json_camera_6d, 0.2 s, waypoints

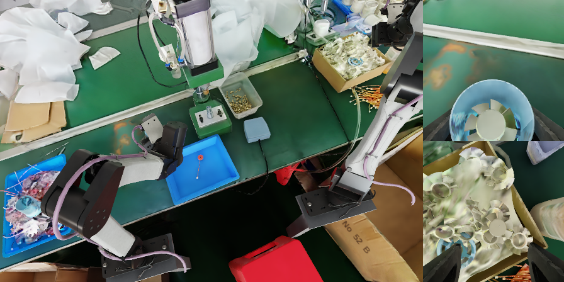R 565 -330 844, 11 -3 99, 99 1 -11, 53. L -197 -25 858, -48 -41 78, 81 -54 22, 51. Camera 809, -10 -45 -89
{"right": {"position": [0.565, -0.330, 0.844], "rotation": [0.006, -0.999, -0.035, 0.994, 0.010, -0.112], "gripper": 0.053}, "left": {"position": [-0.197, -0.025, 0.858], "rotation": [-0.331, -0.738, -0.589, 0.813, -0.539, 0.219], "gripper": 0.051}}

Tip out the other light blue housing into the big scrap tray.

{"right": {"position": [0.565, -0.330, 0.844], "rotation": [0.006, -0.999, -0.036, 0.994, 0.010, -0.112], "gripper": 0.053}, "left": {"position": [-0.196, -0.032, 0.851], "rotation": [-0.342, -0.723, -0.600, 0.811, -0.550, 0.199], "gripper": 0.044}}
